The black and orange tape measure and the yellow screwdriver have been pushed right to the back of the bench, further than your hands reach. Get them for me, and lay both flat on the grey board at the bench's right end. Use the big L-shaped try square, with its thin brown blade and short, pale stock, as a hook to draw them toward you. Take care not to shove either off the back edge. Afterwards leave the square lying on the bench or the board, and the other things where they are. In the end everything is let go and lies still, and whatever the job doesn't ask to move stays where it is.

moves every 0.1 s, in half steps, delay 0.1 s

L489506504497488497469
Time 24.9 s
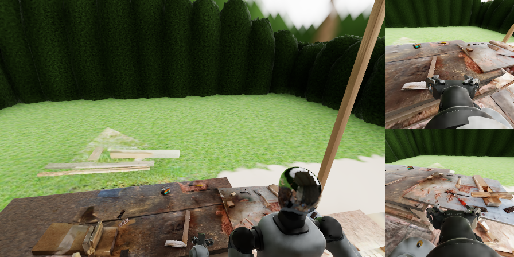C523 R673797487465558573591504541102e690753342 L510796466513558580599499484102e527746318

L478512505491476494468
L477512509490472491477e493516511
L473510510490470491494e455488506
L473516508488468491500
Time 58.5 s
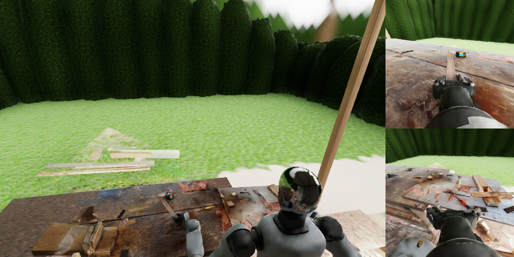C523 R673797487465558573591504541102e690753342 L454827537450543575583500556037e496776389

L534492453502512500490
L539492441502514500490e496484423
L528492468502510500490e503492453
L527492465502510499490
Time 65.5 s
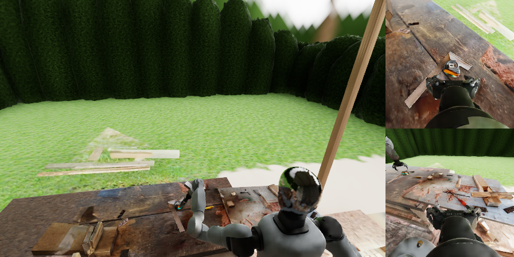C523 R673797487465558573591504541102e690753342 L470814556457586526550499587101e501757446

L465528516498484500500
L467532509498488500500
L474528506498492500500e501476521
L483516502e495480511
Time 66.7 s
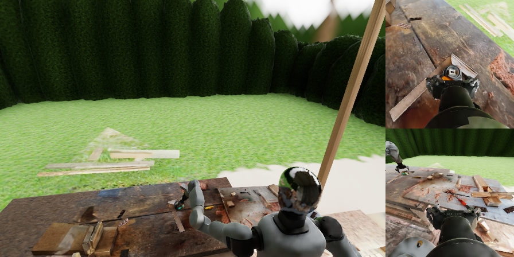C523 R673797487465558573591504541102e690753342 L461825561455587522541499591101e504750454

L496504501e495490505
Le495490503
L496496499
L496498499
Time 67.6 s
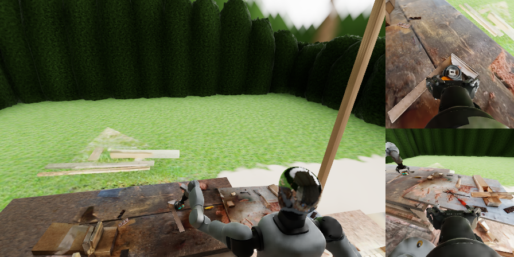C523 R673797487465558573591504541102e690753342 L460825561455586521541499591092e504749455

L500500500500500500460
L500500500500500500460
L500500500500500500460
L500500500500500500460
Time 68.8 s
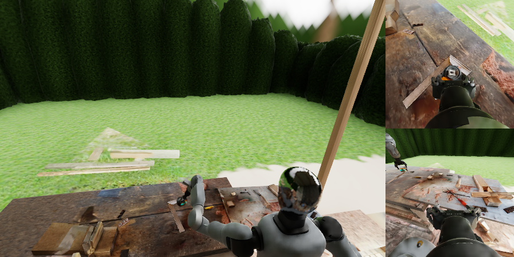C523 R673797487465558573591504541102e690753342 L470811558455586523546500589076e500751451

L563492494502518499490e477504476
L561490494502518500490
L566494491502518500490
L576498491502520500490
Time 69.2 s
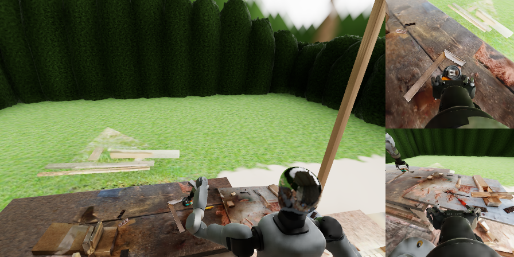C523 R673797487465558573591504541102e690753342 L483811556459587529557499582076e497752447

L548496495502514500490e481490491
L547494495500514500490e477482492
L553490492501516502490
L578494494502520500490
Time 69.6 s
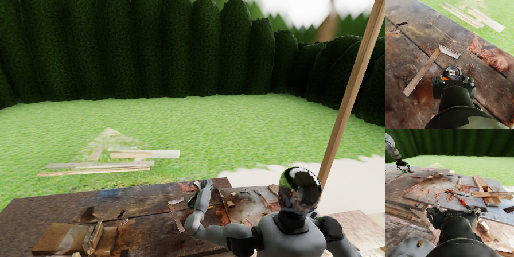C523 R673797487465558573591504541102e690753342 L494811554462586533566500576076e494753444

L550498496500514500490
L547496493500514500490e482480500
L560496490502516500490e478476499
L574494491502520500490
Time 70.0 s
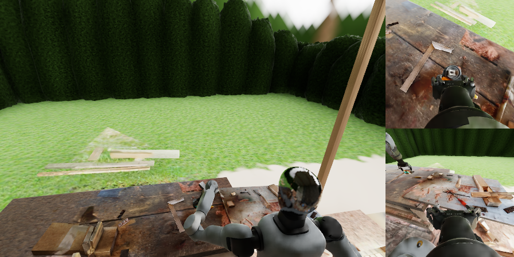C523 R673797487465558573591504541102e690753342 L505811552466586537573500568076e493752443

L550494498500514498490
L546494497500514498490
L560498492502516500490e491482504
L579498488502520500490e490478508
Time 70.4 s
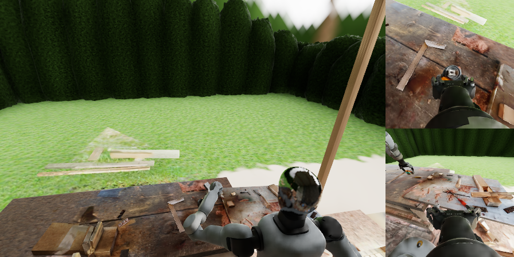C523 R673797487465558573591504541102e690753342 L517811550471587540580499560076e492751443

L547494495502514500490
L544492496502512499490
L558496491500516500490
L579498488500522500490e502482517
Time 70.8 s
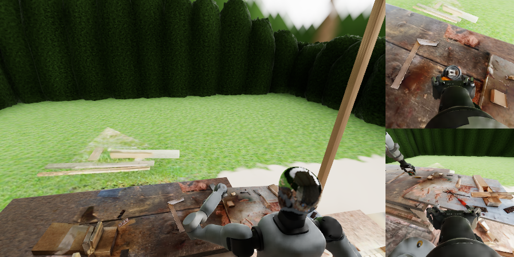C523 R673797487465558573591504541102e690753342 L527811549475586544586499551076e491748444

L551498494500514500490e494472515
L542492496502512500490
L555494493502516500490
L579498488500520498490
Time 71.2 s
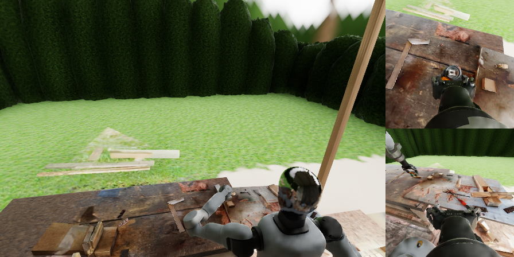C523 R673797487465558573591504541102e690753342 L539811546479586546591500541076e491745447

L551498494500512498490e502480517
L547498493500512500490e500474518
L555494493501516502490
L579496488500522498490
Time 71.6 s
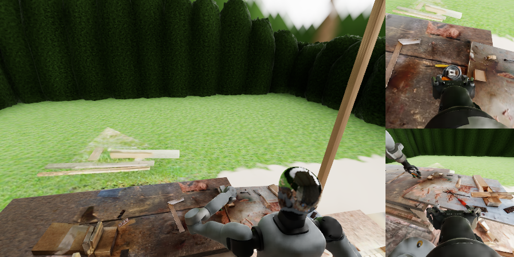C523 R673797487465558573591504541102e690753342 L550811544484587547595500532076e493743450

L551496494500514498490
L544494496502512500490e506480518
L559496494502516500490e511476523
L579496488500522498490
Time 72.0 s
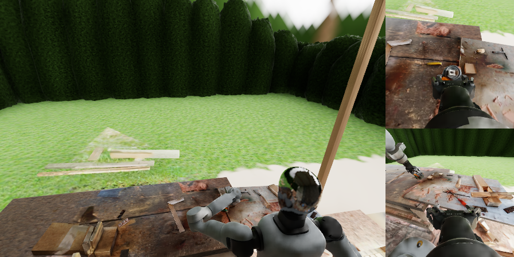C523 R673797487465558573591504541102e690753342 L562811542490586549598500521076e495742453

L547496491500512500490
L547496493500512500490
L562496492502516500490e517480525
L577496489502520499490e522476528
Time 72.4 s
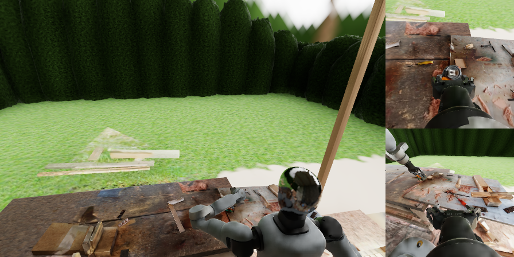C523 R673797487465558573591504541102e690753342 L573811540495587550599500510076e499741456

L568498490500518498490
L558504491500516500490
L536504496500510500490
L520514501
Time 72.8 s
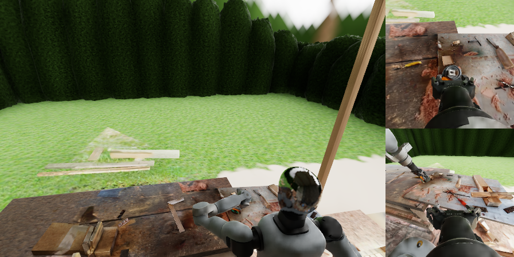C523 R673797487465558573591504541102e690753342 L585812538501587550600499499076e503739460

L514522501e509486513
L515526495e509484513
L510518500
L507508504
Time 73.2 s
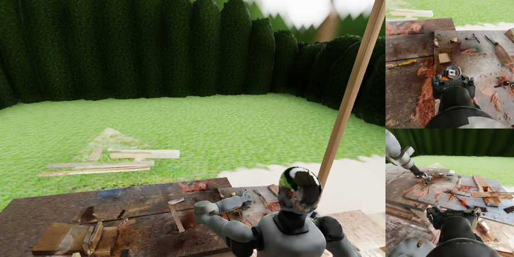C523 R673797487465558573591504541102e690753342 L587816537501587550600500499076e504738462

L506508501
L504512501
L504514501
L504512501e501490504
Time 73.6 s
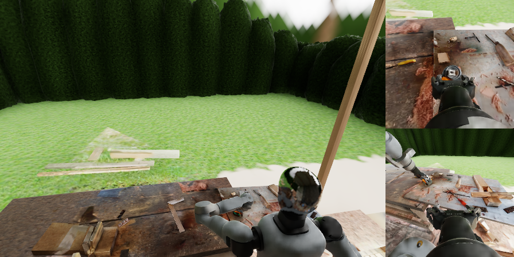C523 R673797487465558573591504541102e690753342 L588819537501587550600500499076e505738462

L503510503e501488506
L501508504
L501506502
L500506500
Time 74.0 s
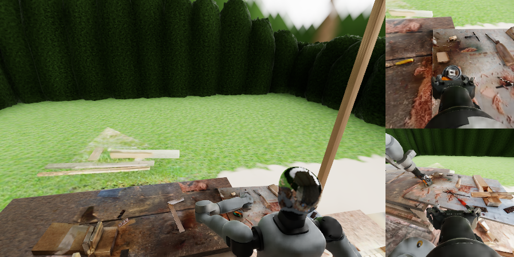C523 R673797487465558573591504541102e690753342 L589819538501586551600499499076e506738463

L500506498
L499506498
L499506498
L500504498
L500504498
L499504498
L499504498
L500504498
L500504498
L499504498
L499504498
L499504498500502500527
L500504498500502500527
L499504498500500500523
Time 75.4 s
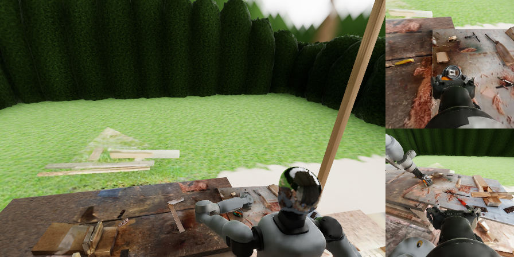C523 R673797487465558573591504541102e690753342 L588821537502586550600499498094e506738463

L501496502500500500508
L501496502
L501496502
L500496502
hold
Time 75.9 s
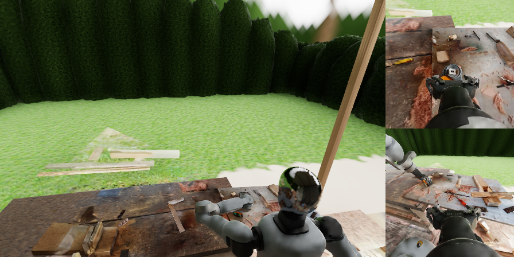C523 R673797487465558573591504541102e690753342 L588821537502587550600499498101e506737463

L500464500
L500430500
L494424507502506499460
L485444505500510500460
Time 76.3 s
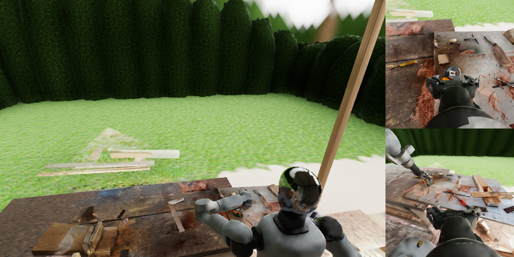C523 R673797487465558573591504541102e690753342 L588810538502586550600499497092e503734463

L468472503498514501462
L465482508500518500482
L444498509498524501493e444454474
L434508509495530503500e441444470
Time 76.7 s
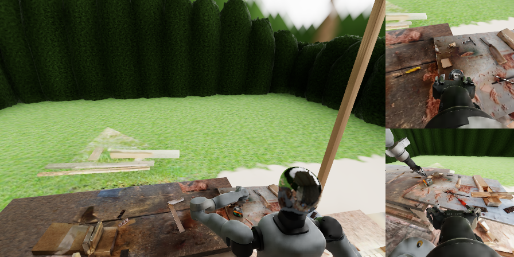C523 R673797487465558573591504541102e690753342 L581806539509587548598499483055e496728460

L444506509499520504500
L447510508498520501500
L443512507496528501500e463456475
L439508512497518503500e473448485
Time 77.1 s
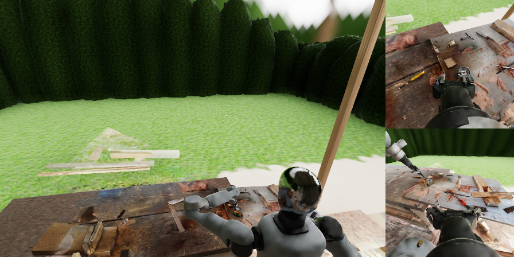C523 R673797487465558573591504541102e690753342 L570808541517588544593500464055e487719455

L440506510497520503500
L438510508497528503500
L433508513499518506500
L440510510497518503500e495450495
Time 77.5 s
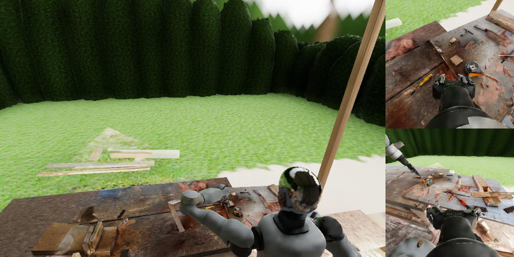C523 R673797487465558573591504541102e690753342 L558809543522589540587502450055e483707453

L436512509496528501500e497454495
L437508514497518503500
L435508513497518503500
L438508510498528501500
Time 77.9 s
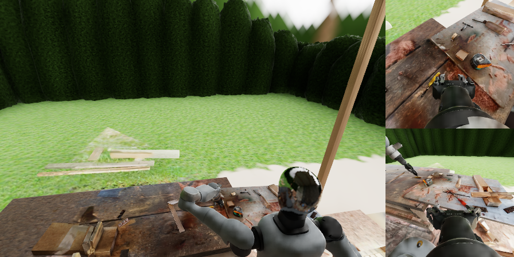C523 R673797487465558573591504541102e690753342 L549811544528590533575500434055e483699453

L439508514497518503500e514462510
L439506514497518503500e521464515
L435506513497528503500
L435508515499518504500
